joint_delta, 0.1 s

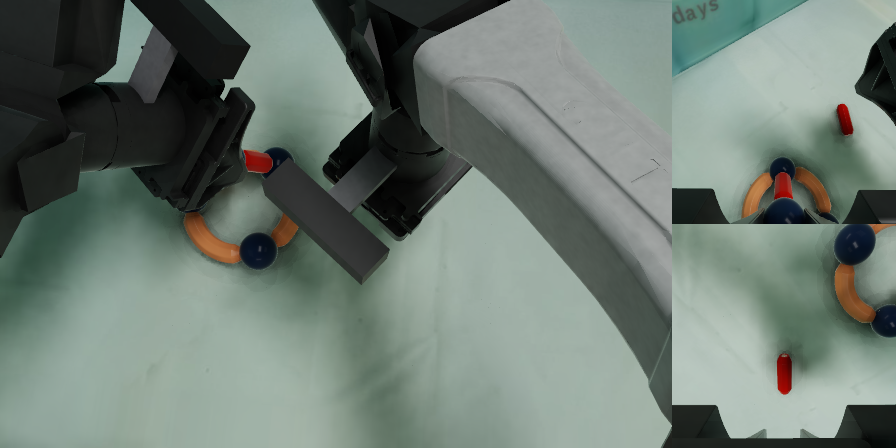R joints 33 105 82 -67 0 -109, 316 -76 89, 0 0 -100, 62 78 0, 29. L joints -13 79 48 -23 25 19, 291 100 90, 42 -54 -73, -69 -71 13, 30. Camera 85 -15 649, 28 3 -96, 9 -100 0

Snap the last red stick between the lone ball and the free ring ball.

R501503492519497501499 L500500500500499500470
